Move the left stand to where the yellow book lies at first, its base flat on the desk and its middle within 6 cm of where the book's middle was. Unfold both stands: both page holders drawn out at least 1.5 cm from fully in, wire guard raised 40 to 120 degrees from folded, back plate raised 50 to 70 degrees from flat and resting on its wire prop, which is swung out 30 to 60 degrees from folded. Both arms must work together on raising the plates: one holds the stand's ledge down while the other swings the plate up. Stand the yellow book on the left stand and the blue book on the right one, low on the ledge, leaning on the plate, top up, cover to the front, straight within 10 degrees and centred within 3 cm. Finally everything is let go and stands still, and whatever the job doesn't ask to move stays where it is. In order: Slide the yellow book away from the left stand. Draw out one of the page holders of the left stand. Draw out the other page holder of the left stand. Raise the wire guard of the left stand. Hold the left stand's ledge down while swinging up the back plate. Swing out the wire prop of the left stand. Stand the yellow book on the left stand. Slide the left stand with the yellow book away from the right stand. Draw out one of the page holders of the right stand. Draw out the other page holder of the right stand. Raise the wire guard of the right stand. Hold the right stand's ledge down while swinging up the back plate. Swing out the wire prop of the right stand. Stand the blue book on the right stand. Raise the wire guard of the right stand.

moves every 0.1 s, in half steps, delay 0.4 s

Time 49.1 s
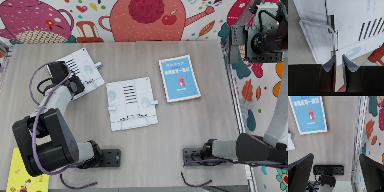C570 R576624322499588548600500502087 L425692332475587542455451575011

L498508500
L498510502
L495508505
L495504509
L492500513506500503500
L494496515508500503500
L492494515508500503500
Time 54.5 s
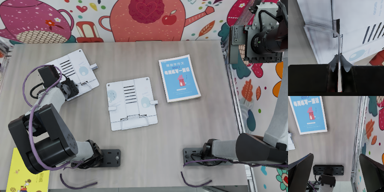C570 R576624322499588548600500502087 L417694329478588542460452578003

L494506471499542496498
L499510467499544496498
L504512460497544495498
L510514459495542493498
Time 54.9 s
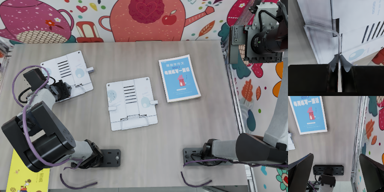C570 R576624322499588548600500502087 L411693327482587546470451582003

L516512462495540493498
L521512469497534492498
L525512469497530492498
L526512471497528492498
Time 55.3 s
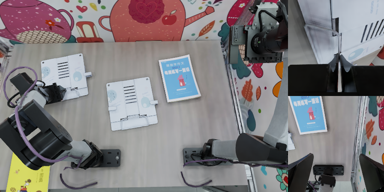C570 R576624322499588548600500502087 L405693323488587549484450585003

L524510471497526490498
L522510473497526490498
L522510471497526490498
L527510478497520490498
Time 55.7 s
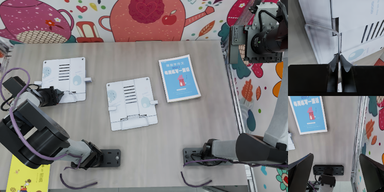C570 R576624322499588548600500502087 L404693320493587549494450587003

L531510480497516490498
L533510484498514488498
L530510486498512488498
L530510486498512488498
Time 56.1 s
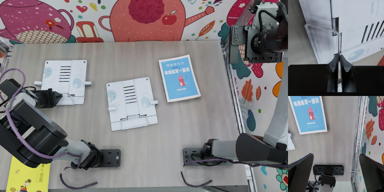C570 R576624322499588548600500502087 L403693318496587549500451587003

L530510486500510488498
L526510488499508490498
L526510489497506490498
L523510491497502490498
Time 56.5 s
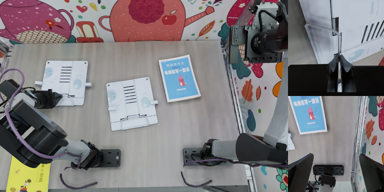C570 R576624322499588548600500502087 L403693317497587549502451587003

L521510493497500490498
L519510493497498490498
L517508492497498492498
L517508492497498492498
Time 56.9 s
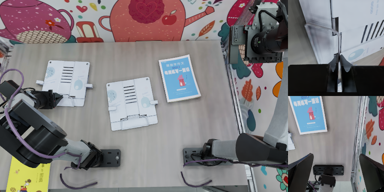C570 R576624322499588548600500502087 L404693317499587550505450586003

L513508492497498493498
L511508491497498493498
L507506493497498495498
L505506495
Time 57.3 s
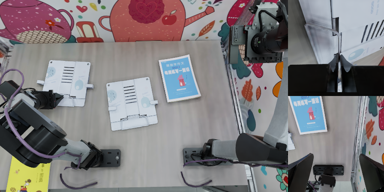C570 R576624322499588548600500502087 L405693317501586550505450586003

L503504496
L501504496
L501504496
L499502496
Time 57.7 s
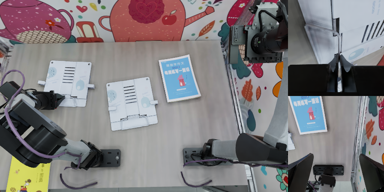C570 R576624322499588548600500502087 L406694316502586550505449586003

hold
hold
hold
hold
hold
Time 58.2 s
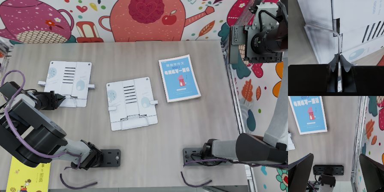C570 R576624322499588548600500502087 L407694316503587550504450587003

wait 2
L496496497512498502498
L497492495524498501498
L495488495534498501498
L493484495540500504498
L490482497544502506498
L488480496545502508498
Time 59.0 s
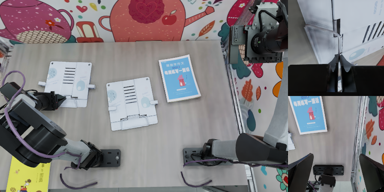C570 R576624322499588548600500502087 L407694316505585553502447585003

L488480496545502508498
L488480496545502510498
L488480496545502510498
L488480496545500510498
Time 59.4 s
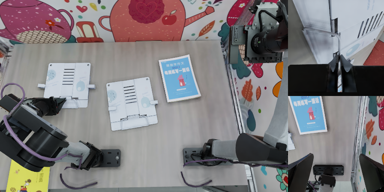C570 R576624322499588548600500502087 L408693314506573568498432573003

L486482496545502508498
L486482496547502509498
L486484500535502509498
L485486504521500511498
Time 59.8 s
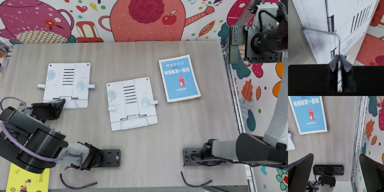C570 R576624322499588548600500502087 L408692312506557582497418558003

L485488506511500510498
L487490506509500509498
L487490506507500509498
L487490506507500509498
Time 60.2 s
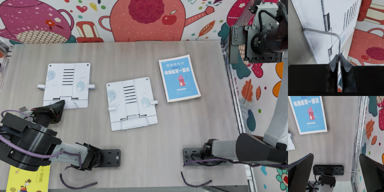C570 R576624322499588548600500502087 L408691311507543590497410543003

L487490506507500509498
L487490506507500509498
L487490504505500509498
L489492505503500508498
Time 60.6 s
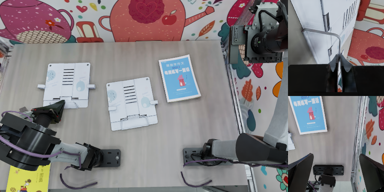C570 R576624322499588548600500502087 L408691311506542590497409542003

L490492503503500507498
L492492503503500507498
L492492503503500507498
L493494503
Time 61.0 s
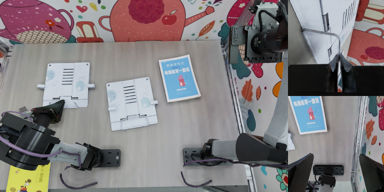C570 R576624322499588548600500502087 L408691311506541591497409541003

L494494501
L496496501
L496496501
L496496499
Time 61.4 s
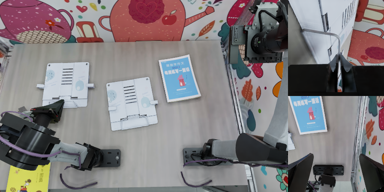C570 R576624322499588548600500502087 L407690311505541591499409541003

L498496500
L498496500
L498496500
L498496502
L498496502
L498496502
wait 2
L498496502500500502524
L498496502500500502524
L498496500500500502518
L500500500
hold
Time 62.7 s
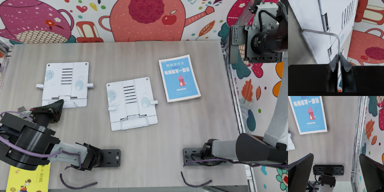C570 R576624322499588548600500502087 L407690311505540591499409540008

L502504500
hold
hold
L502504498
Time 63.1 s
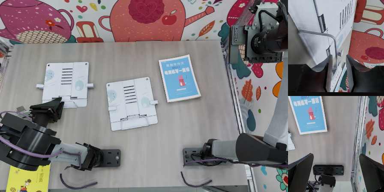C570 R576624322499588548600500502087 L406689312504540592500408540026

L502504498
L502504498
L502504498
L502504498
L502504498
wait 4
R471504548505500507500 L486480472492500499500
R440508597510500516500 L473458446486500496500
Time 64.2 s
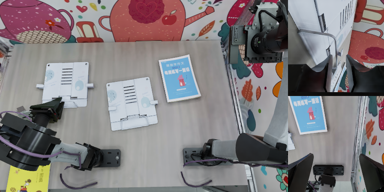C570 R576624322499588548600500502087 L406689312505540592499408540026

R410512635515502522500 L437458463457500492500
R396512653520504527500 L424474491428502482500
R384506647524506532500 L440520510405506474500
R375500642526508534500 L460564500389504468500
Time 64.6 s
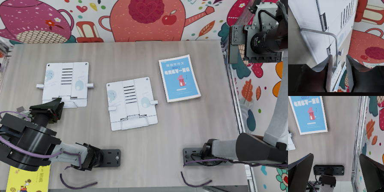C570 R573625326497588548600502503087 L402687309503542591500409542026

R362502632523506538500 L493592477402500466500
R351508622521506539500 L507588463419498470500
R343514607518504541500 L520564456445498478500
R337516596516504541500 L519542466464498485500
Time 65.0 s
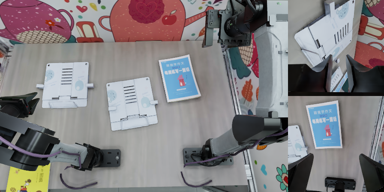C570 R559630344488586550599511504087 L384677313501564577505423564026

R330518585514502542500 L519530478477498489500
R327524579512502542500 L516524486485500490500
R325530564508500544500 L513522492489500492500
R323532550508500544500 L511520493491500493500
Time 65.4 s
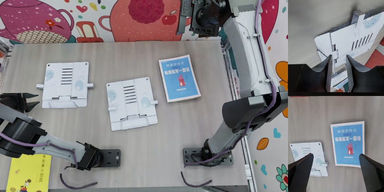C570 R534636360475580555596527505087 L382686310508586550499450586026

R322538533504498543500 L511518495493500493500
R321546521502498543500 L507514497495500495500
R321556511498496542500 L504506499
R324560503496496542500
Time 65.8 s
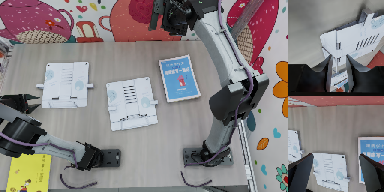C570 R508643368462573556590542507087 L383687309510588547498453588026

R328560488494496542500
R330558476492494543500
R337556465490494541500
R344552464490494541500
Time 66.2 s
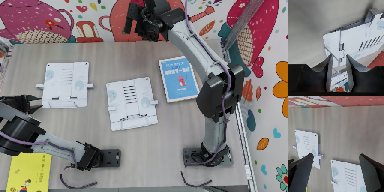C570 R482652368449567553582556509087 L384689309512589544497456590026

R366548461491494537500
R387542460491494533500
R403536460492496529500
R408532463492496527500
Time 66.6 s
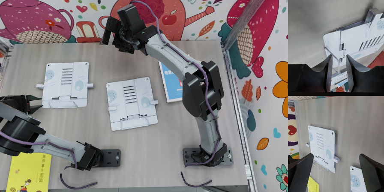C570 R458663361437561548572568508087 L384689309512589544497456590026

R411536459492494527500
R411542455490492525500
R436534467491494519500
R458522482494496513500
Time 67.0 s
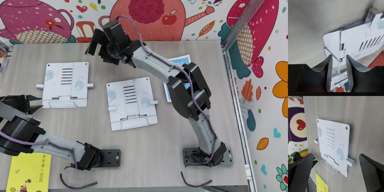C570 R443669354429556543564577506087 L384689309512589544497456590026

R478506495498498512500
R486500502501500510500
R486504500501498508500
R488506498499498506500
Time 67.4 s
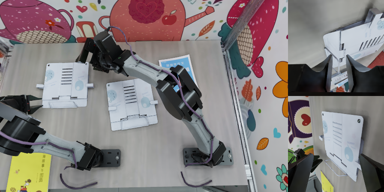C570 R434675348425553539559581504087 L384689309512589544497456590026

R490510499
R494512497
R496510497
R498504498
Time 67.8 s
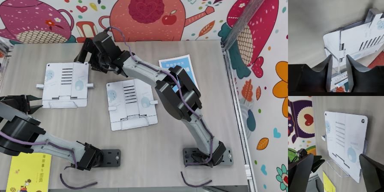C570 R433673349423550540556583505087 L384689309512589544497456590026

hold
hold
hold
hold
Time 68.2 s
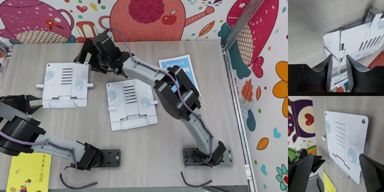C570 R432675349422550539555583505087 L384689309512589544497456590026

R496522499 L502514502502500500474
R492540503 L503530505500500500474
R487558504 L505544507500500500489
R487560504 L507554505
R489540505 L504550503
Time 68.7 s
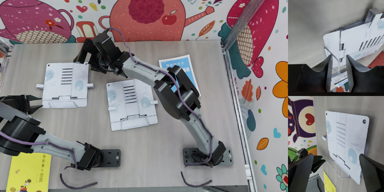C570 R432675349422549539555583505087 L384689309512589544497456590012

R489522505 L500542500
R487510506505500505500 L496534499
R487510506505500505500 L498532498
R489514507 L501532496
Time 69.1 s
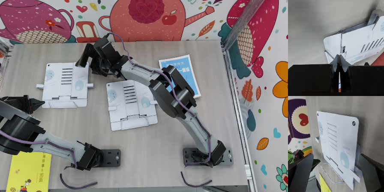C570 R431686349423552537557582503087 L386694309513589544497456590000

R491512505 L503530494
R493502505 L501532494
R493492505 L501536492
R493492503 L501538492
